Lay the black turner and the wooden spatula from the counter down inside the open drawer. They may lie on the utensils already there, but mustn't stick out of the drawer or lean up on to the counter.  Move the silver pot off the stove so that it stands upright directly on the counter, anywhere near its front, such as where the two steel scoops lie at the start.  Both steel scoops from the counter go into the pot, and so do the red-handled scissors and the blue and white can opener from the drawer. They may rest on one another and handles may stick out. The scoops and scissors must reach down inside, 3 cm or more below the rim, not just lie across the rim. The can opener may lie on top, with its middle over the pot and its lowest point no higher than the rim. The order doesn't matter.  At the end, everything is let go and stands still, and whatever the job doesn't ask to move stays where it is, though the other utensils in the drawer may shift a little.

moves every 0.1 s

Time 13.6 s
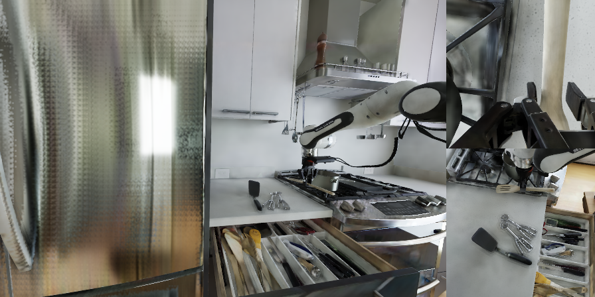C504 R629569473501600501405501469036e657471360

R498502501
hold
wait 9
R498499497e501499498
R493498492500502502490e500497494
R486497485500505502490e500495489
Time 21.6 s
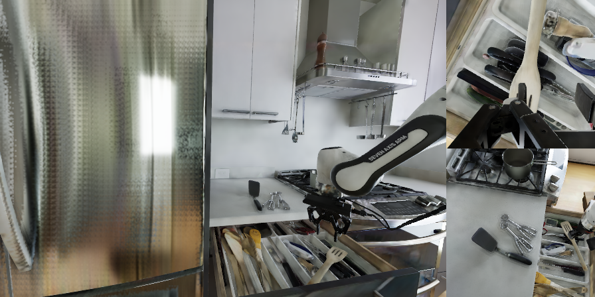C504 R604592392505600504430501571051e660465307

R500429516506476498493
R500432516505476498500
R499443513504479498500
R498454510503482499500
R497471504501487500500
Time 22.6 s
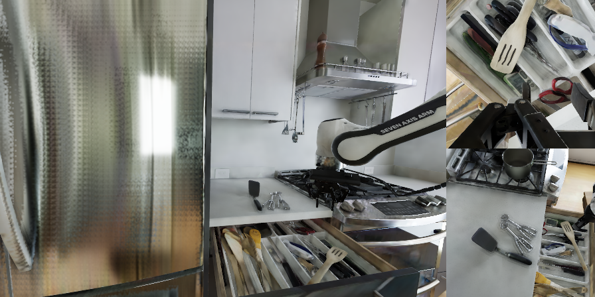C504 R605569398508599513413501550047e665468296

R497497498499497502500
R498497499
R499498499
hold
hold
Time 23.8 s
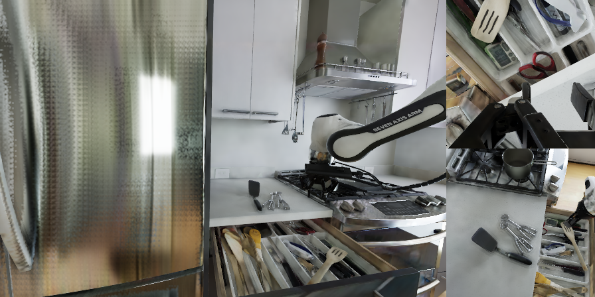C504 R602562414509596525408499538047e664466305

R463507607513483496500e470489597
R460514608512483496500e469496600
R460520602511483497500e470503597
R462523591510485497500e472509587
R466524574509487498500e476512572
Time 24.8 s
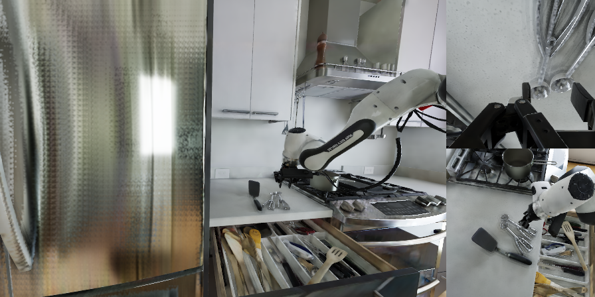C504 R589568459507589545401502512047e652466344

R490502502
R491503502
R492504502
R494504501
R496503501
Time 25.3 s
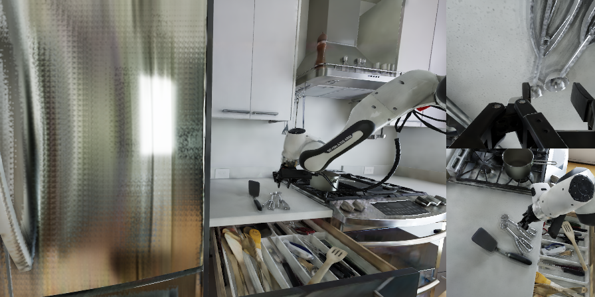C504 R587569459505588546401500511047e652466344

R498501500
hold
hold
hold
hold
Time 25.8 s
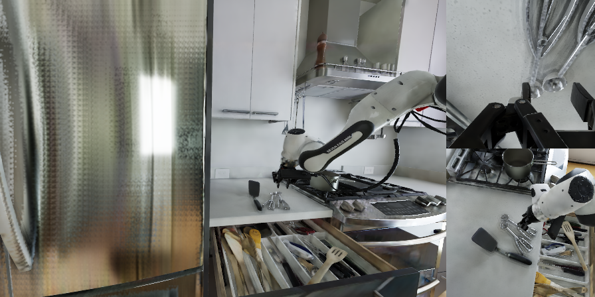C504 R586569459505588547401500511047e652466345

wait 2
R503510504500502500500
R503521508500503500500
R504535512500505500505
R504545516500506500505
R502540516500505500500
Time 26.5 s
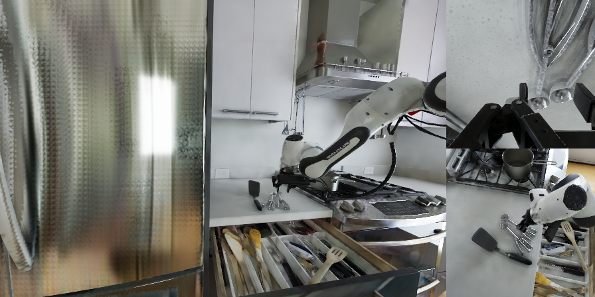C504 R587577461508588547401501516052e650468350

R501537515499504501500
R500533513
R501527510
R501524507
R501515505
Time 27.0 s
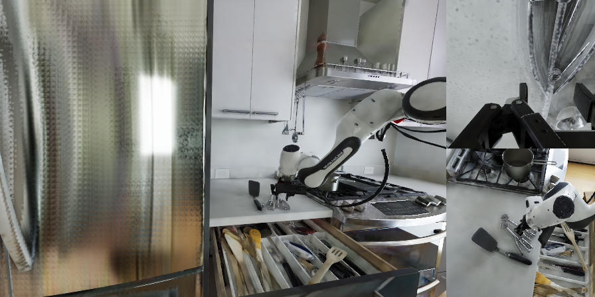C504 R587589464509589545402500519052e647472357

R500508505
R500502504
R501500504
R501500503
R502501503
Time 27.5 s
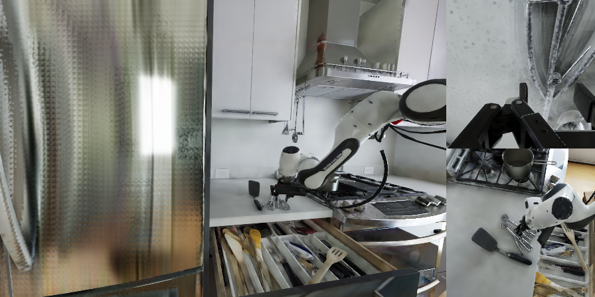C504 R587590464509589546402500519052e647472359

R501501502501500500460
R501502501501500500460
R499502500500500500460
R499501499500500500463
R499501499500500500471
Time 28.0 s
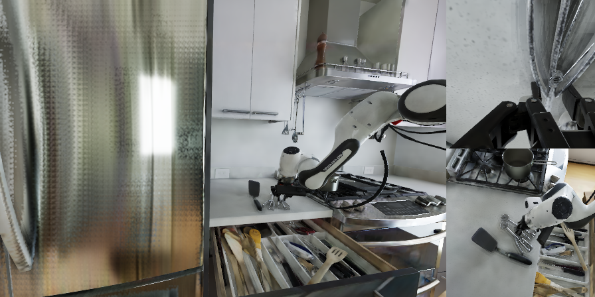C504 R588590465509588546402500519029e646472359

R500501499500500500472
R508489498500500500472
R516477496
R523456497497500500490
R530438496495500500490
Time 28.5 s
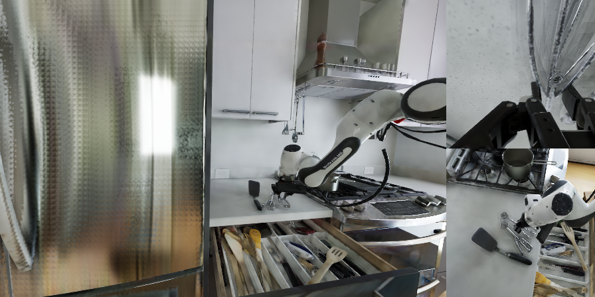C504 R590586466508589546402499520029e648471357

R530424496491499500490
R527417496489498500490
R520418496487498501490
R514421498486497502490
R509436498487497502490
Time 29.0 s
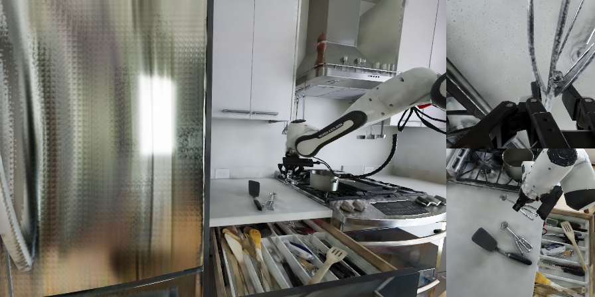C504 R598557468507593536402499522029e653466346

R506449498488496502490
R502470497491496501490
R500485495493497501490
R498495494495497501490
R497499494495497501490
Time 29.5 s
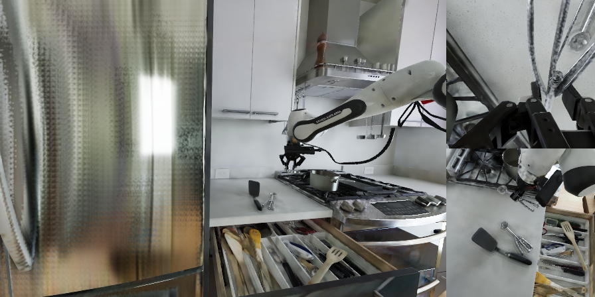C504 R600547469507595531402500522029e654466346

R497499494495497501490
R497498494496497501490
R498497496497497501490
R499497497
R500498498
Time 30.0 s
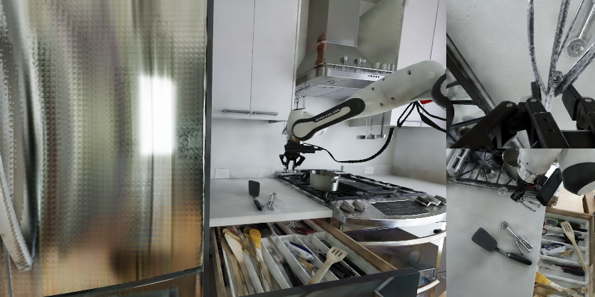C504 R599547468505596527402500519029e654466346

hold
hold
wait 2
R503500501e500500500
R509500504499499499490e501500502
R519499509498496498490e502501504
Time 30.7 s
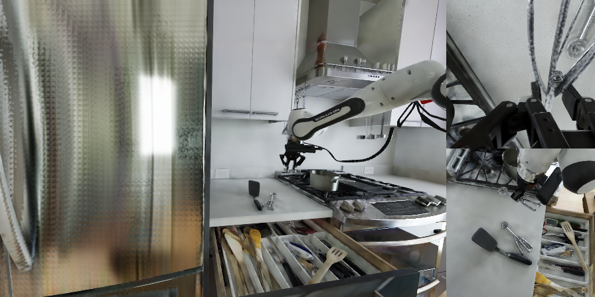C504 R601547468505596527402500518029e654466346

R530498514497494498490e504501506
R540497520496492498490e505502509
R549496524495489498490e506503512
R555496526495487499490e507503514
R561496527494485499490e508504515
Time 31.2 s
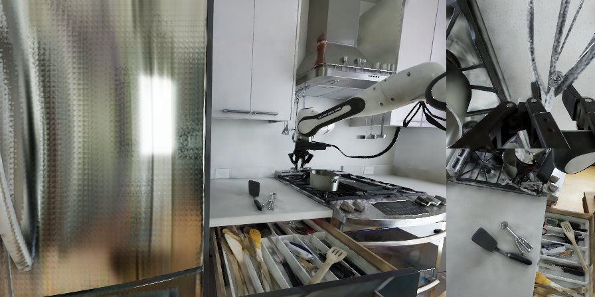C504 R618545475504598522400503505029e657467349

R566496526494484499490e509504516
R569495525495483500490e510505516
R570494523495483500490e511505516
R569494520496482501490e512505516
R567494517497483501490e512505515
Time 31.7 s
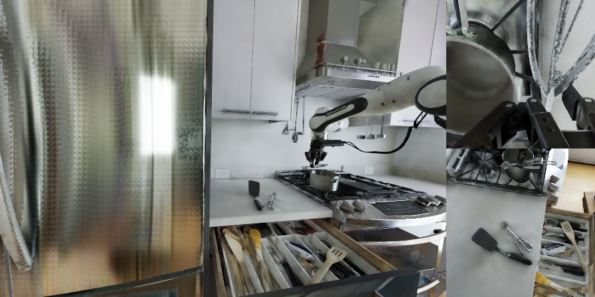C504 R645543482500599516401503483029e661468353

R564494514498483501490e512505514
R559494511498484501490e511505513
R552495509499486501490e510505512
R543495508499488501490e508504511
R533497507500491501490e506504509
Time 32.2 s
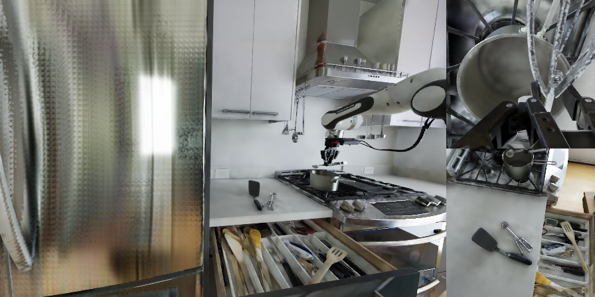C504 R667541485495599513406500465029e665469356

R522498506500493501490e504503508
R511500505500496500490e502502506
R505500504
R502500504
R502500503
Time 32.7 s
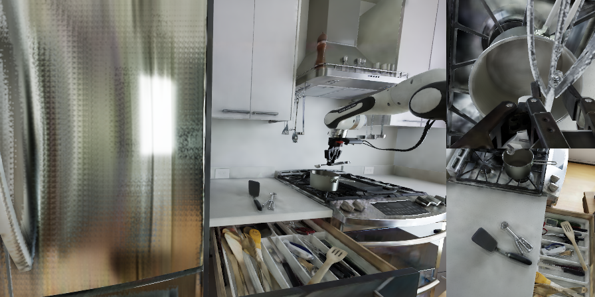C504 R670540485494599513408499460029e666469357

R502501503
R502501503
R502501503
R502501502
R501500502
R501500501
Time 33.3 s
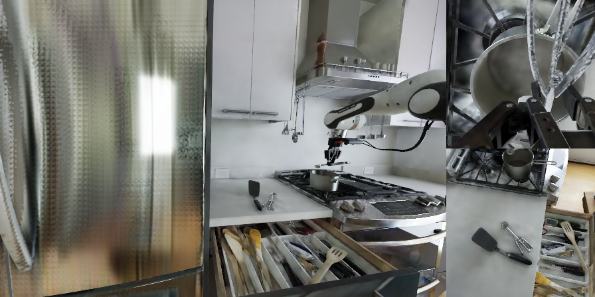C504 R671540486494599513408499460029e666470358

hold
hold
hold
hold
hold
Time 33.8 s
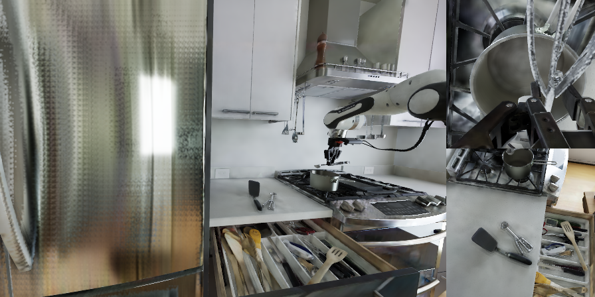C504 R671540486494599513408500460029e666470358

hold
R500509501496501498490
R499518502491501496490
R498531506485501493490
R498541510480501490490
R498547514480501490490
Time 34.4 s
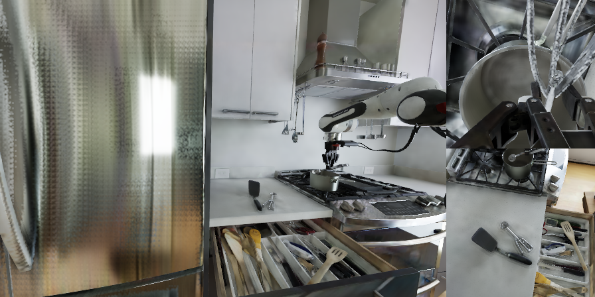C504 R669548485499600498409498459029e666474366

R499550517482501490490
R501543515488502493490
R503535512493502495490
R505518507497502496490
R505506502498502497490
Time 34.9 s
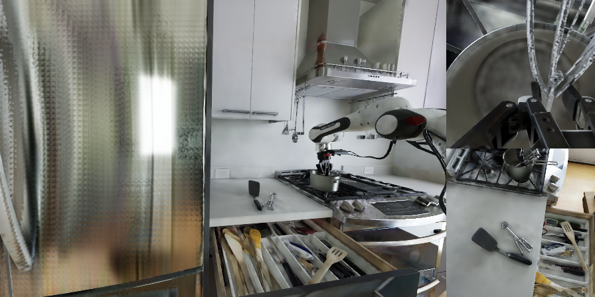C504 R668564489505599485409498459029e664484380

R504500499499502498522
R504498498499502498522
R504499499500502498522
R503499499500502498513
R503500499
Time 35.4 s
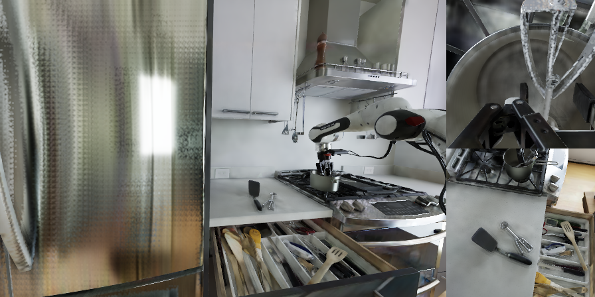C504 R669563489506599484408499461051e664485381

R502500499
hold
hold
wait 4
R499488499503499501500
R499476500506499503500
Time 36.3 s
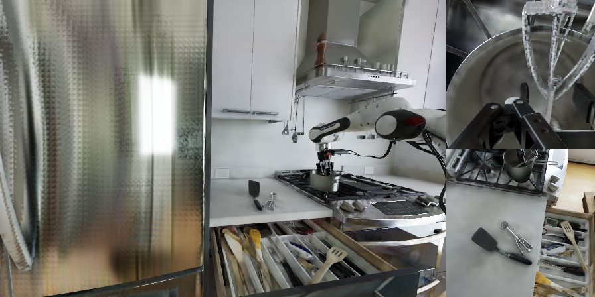C504 R669562489507599485408500461050e665484380

R498457500511500505500
R498443499515500507500
R494439493519504509500
R490442487520507510500
R486453481519511509500
